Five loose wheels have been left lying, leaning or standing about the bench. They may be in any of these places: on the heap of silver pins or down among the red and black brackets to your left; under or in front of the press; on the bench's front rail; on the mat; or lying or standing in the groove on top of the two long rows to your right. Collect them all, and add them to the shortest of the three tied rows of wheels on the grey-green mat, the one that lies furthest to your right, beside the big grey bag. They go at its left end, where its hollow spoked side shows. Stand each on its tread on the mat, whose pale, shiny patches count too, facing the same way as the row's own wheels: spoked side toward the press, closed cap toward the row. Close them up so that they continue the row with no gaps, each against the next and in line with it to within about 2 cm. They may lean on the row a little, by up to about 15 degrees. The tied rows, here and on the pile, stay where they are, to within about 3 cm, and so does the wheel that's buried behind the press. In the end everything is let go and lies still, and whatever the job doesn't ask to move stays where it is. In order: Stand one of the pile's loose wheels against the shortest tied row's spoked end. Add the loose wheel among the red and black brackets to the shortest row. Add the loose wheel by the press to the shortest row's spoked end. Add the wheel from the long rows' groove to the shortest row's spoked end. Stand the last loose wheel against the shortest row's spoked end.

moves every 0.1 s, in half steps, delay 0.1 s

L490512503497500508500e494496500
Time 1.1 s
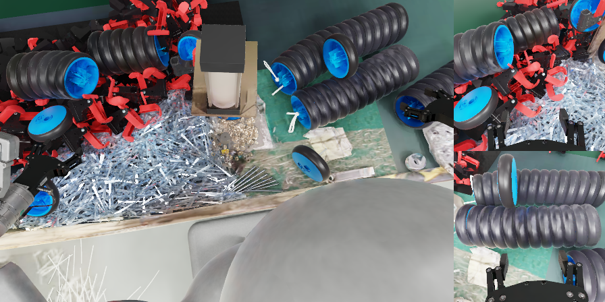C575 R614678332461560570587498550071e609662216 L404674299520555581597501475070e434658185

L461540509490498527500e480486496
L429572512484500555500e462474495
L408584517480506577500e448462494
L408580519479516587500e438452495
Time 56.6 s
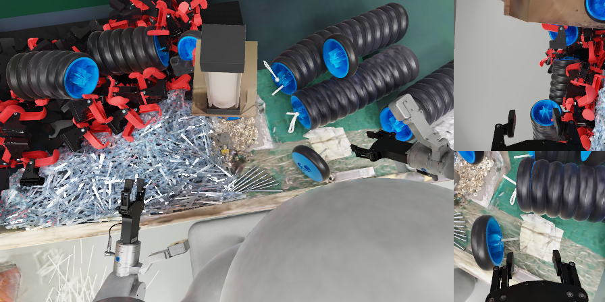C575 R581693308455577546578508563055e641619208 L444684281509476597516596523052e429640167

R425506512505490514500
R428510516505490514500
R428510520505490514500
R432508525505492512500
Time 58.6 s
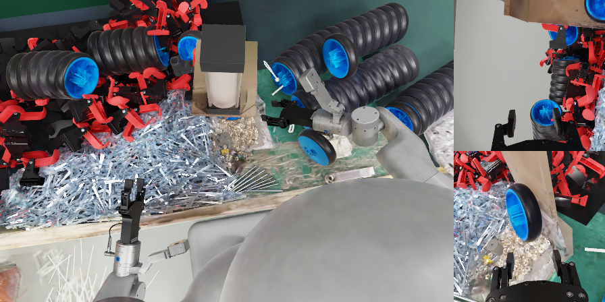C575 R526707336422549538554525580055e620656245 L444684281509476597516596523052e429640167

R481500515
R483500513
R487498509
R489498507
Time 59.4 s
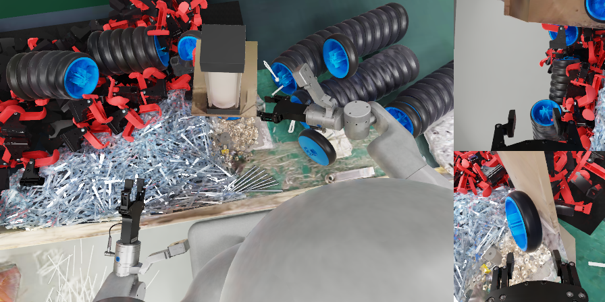C575 R522708340420548536552526581055e616658249 L444684281509476597516596523052e429640167

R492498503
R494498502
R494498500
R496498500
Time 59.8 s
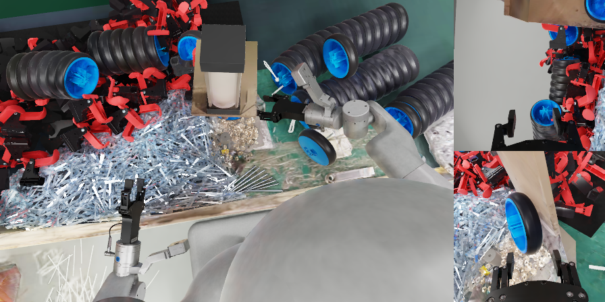C575 R521708341419547536551526582055e615658250 L444684281509476597516596523052e429640167

R496498502
R496498500
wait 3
R486502505502496498500
R473504510502494496500
R463506517502492498500
R458508521504492498500
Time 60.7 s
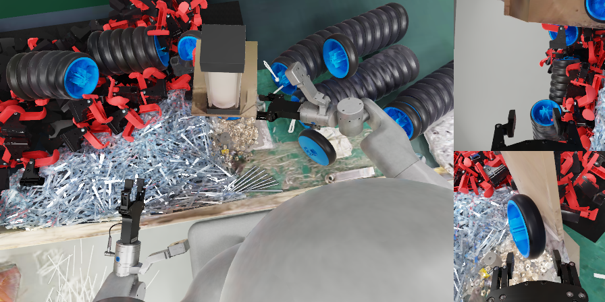C575 R518709342419548534549524584055e613659252 L444684281509476597516596523052e429640167

R462512519504496502500
R467512515502498506500
R477516510500500506500
R481510511
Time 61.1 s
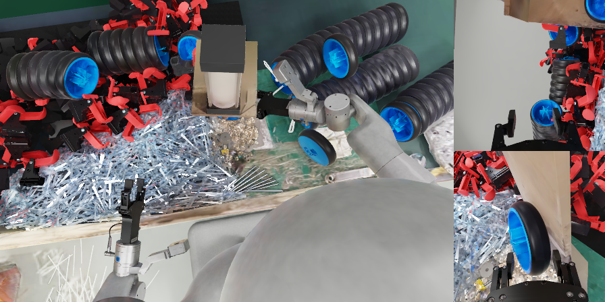C575 R511712345417545532546523586055e607661257 L444684281509476597516596523052e429640167

R485510507500502504500
R487506507
R490508505
R490504505500502504500
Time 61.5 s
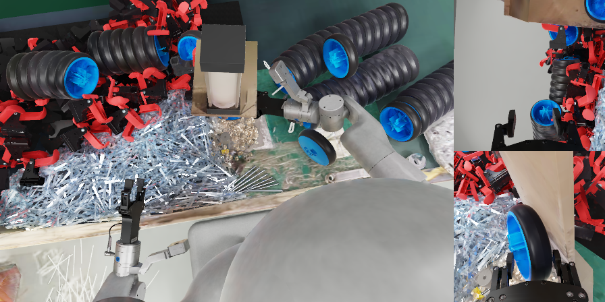C575 R507714346416543533546525585055e603662258 L444684281509476597516596523052e429640167

R494504506
R496504504
R500502502500500500462
R500498502500500500462
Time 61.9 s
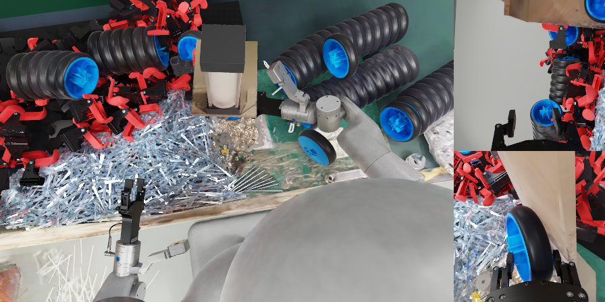C575 R507715346416542533546525585045e602662258 L444684281509476597516596523052e429640167

R498498502500500500472
R500500502500500500480
R500500502500500500480
R502500502500500500480
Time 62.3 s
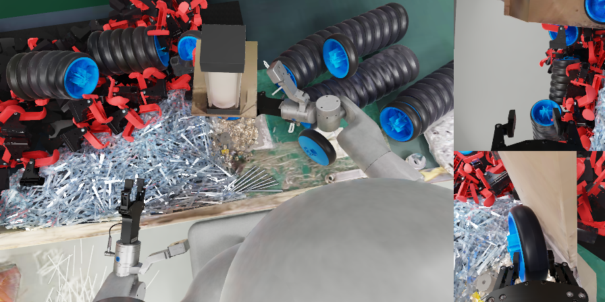C575 R506714346416542533546525585038e602662258 L444684281509476597516596523052e429640167

R502486494
R505474486
R518454479500502500481
R528444476500502500484
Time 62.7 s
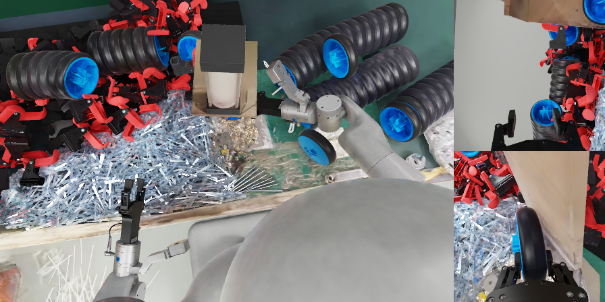C575 R506710344415542533546525585033e604662257 L444684281509476597516596523052e429640167

R528450478502500500486
R525466482500500500487e522496474
R517484491500500500487e509502483
R506496496500500500487
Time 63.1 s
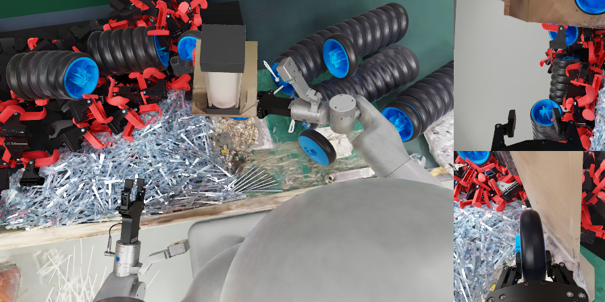C575 R510702341416542534546525585031e610661252 L444684281509476597516596523052e429640167

hold
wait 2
R519480493500502498490
R535464489498504494490
R549452486499506492490
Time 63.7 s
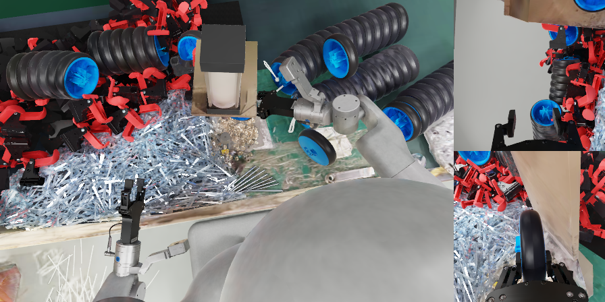C575 R513699340416543534547525585031e612660250 L444684281509476597516596523052e429640167

R556448482499506490490
R566440479499506488490
R572432478499508486490
R580436474499510484490
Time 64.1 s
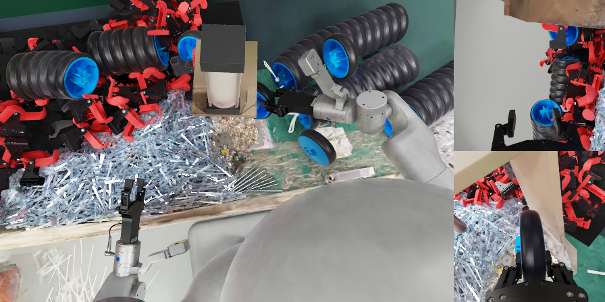C575 R524687337422550537553522582031e621654245 L444684281509476597516596523052e429640167

R585442471499508484490
R581458470499508484490e540464455
R572470476499508486490e530470456
R560478475497506490490
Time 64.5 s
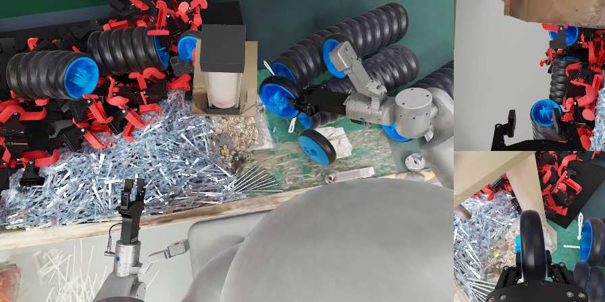C575 R540676332430557542561516578031e631646238 L444684281509476597516596523052e429640167

R564486475497506488490
R568492475497508486490
R568496475497508486490
R568502475497508486490
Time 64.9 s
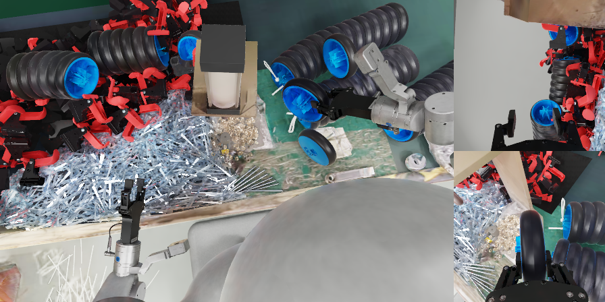C575 R554672328438564546566512574031e636640230 L444684281509476597516596523052e429640167

R570508475497510486490
R568510475497510486490
R566518477497512488490
R568526479497512488490e506470454
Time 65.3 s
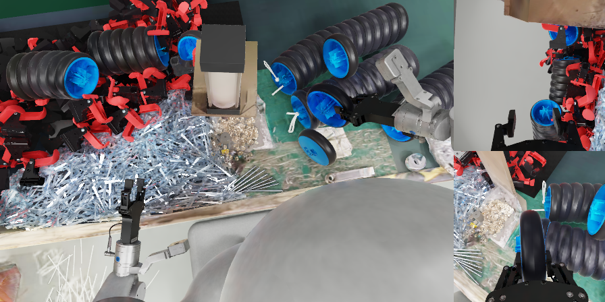C575 R568672325448570549572505569031e638635221 L444684281509476597516596523052e429640167

R564528479495510488490e505470458
R560536479495510488490
R558542482497512488490
R556544482497512490490
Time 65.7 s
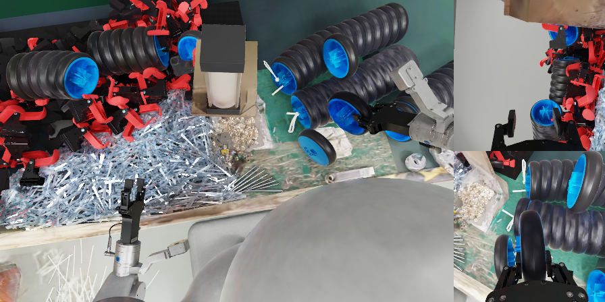C575 R581678321458575552577499563031e638631213 L444684281509476597516596523052e429640167

R557546484497510490490
R557552486497510490490
R553552486497510490490
R547554484497510490490
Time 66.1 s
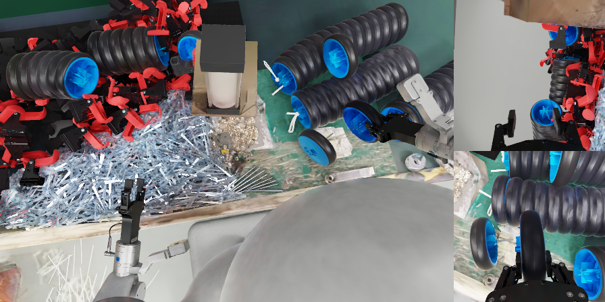C575 R592687319468578554581493558031e637630207 L444684281509476597516596523052e429640167

R541550485497508492490
R533542489498506496490
R521528494
R517524491498504496490
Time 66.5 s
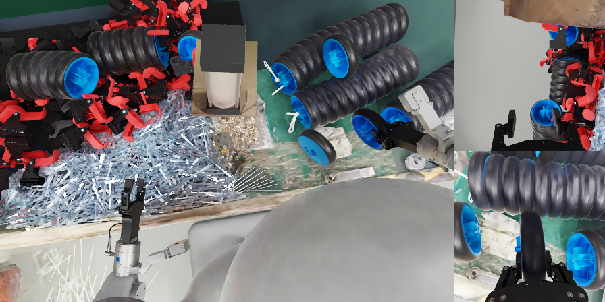C575 R599695317475580555584490554031e636629204 L444684281509476597516596523052e429640167

R519522493498504496490
R517522493
R514518495498502498490
R510516495
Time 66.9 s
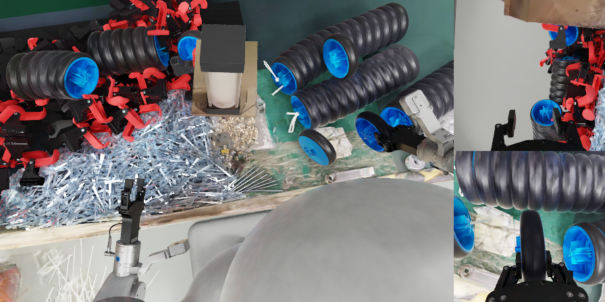C575 R603699316478581555584488552031e635629203 L444684281509476597516596523052e429640167

R506510496
R506510496500502498490
R506510496
R506510496
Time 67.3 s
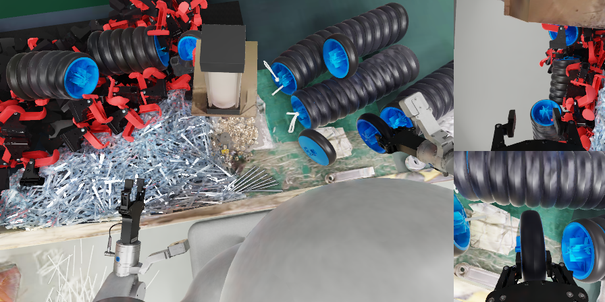C575 R604701316479581555585487552031e635629203 L444684281509476597516596523052e429640167

R508510497498502498490
R506510496
R502506498
hold
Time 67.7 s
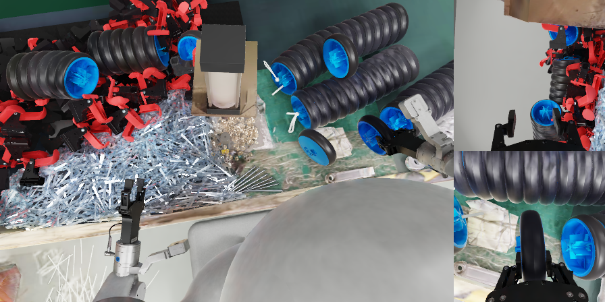C575 R605702315480582554585487551031e635629203 L444684281509476597516596523052e429640167

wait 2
R515506509502500502490
R529510518504500502490
R542516523506500502490
R544518528506500502490
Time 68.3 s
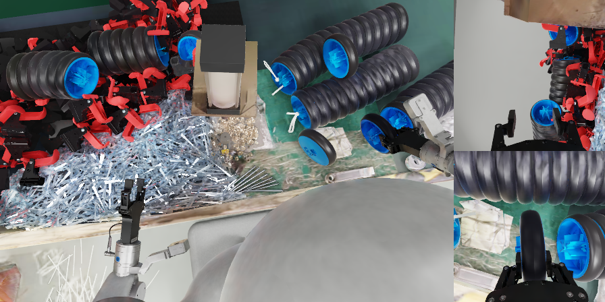C575 R609704318479580556585487551031e636629204 L444684281509476597516596523052e429640167

R542520523
R534516523502500502490
R523514518
R513512511
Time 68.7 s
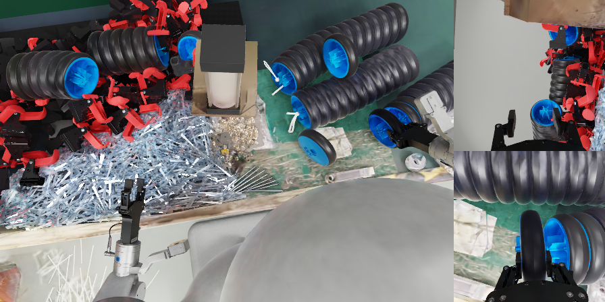C575 R617708322478579558586487550031e637630207 L444684281509476597516596523052e429640167

R504508504
R502506502
R500502500500498500514
R498500502500498500509
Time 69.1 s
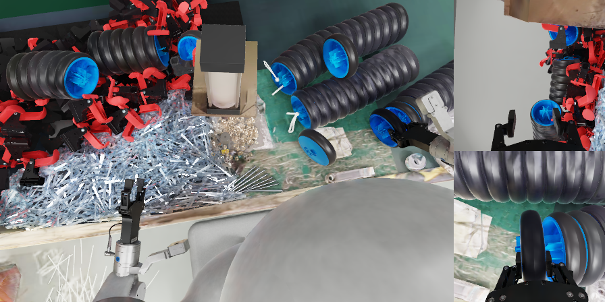C575 R618709323478578558586487550031e637630209 L444684281509476597516596523052e429640167

R498500500500500500506
hold
hold
hold
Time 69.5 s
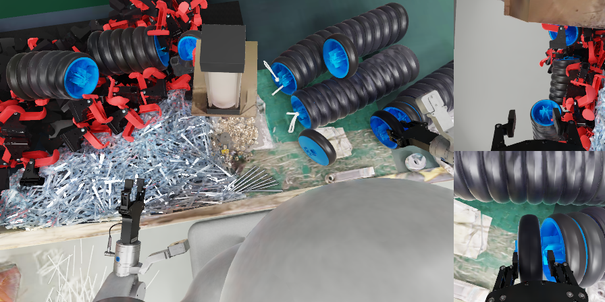C575 R618709323478578558585486550039e637630209 L444684281509476597516596523052e429640167

R500498498497506492500
R500496498493512483500
R492490499492516477500
R492488499490520473500
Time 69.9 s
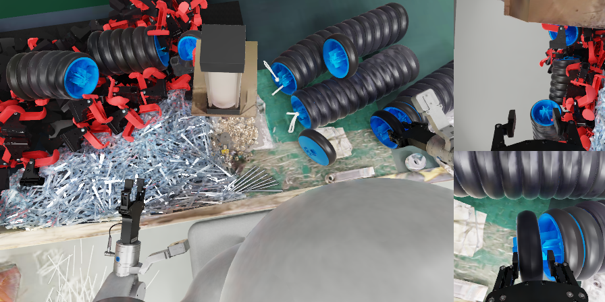C575 R619709323489582556587481545039e637632209 L444684281509476597516596523052e429640167

R490484503496520474509
R491480507504520472509
R494482506510518475506
R493484508514514477500
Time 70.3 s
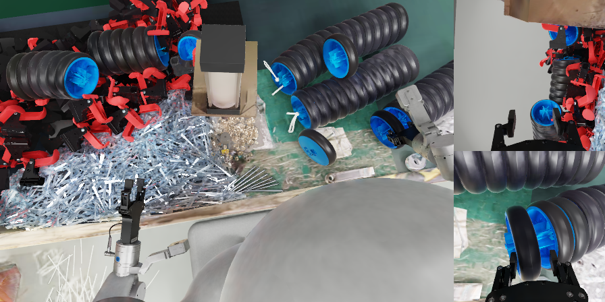C575 R620707322516583554587462532047e633639211 L444684281509476597516596523052e429640167

R503490508511510483500
R507494511509506491500
R519496514504502496500
R523502514
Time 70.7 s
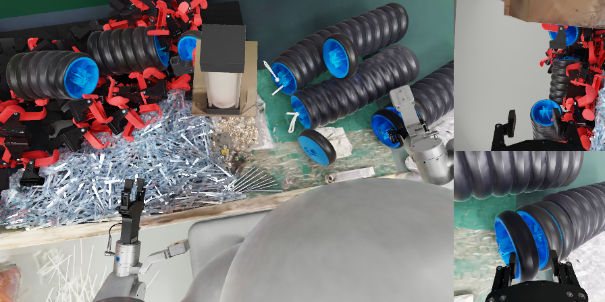C575 R621705324528576558584451524047e628645210 L444684281509476597516596523052e429640167

R521498512
R515498509
R500496502e513486507
R490494495e512486505
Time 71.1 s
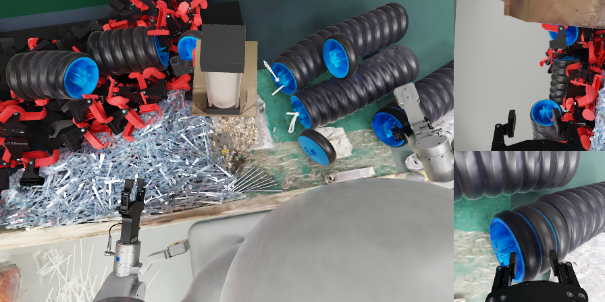C575 R624705325528576558584451523047e630643211 L444684281509476597516596523052e429640167

R481484488496494506500
R475476486491492515500
R485460491486488521509
R490456495484484525509
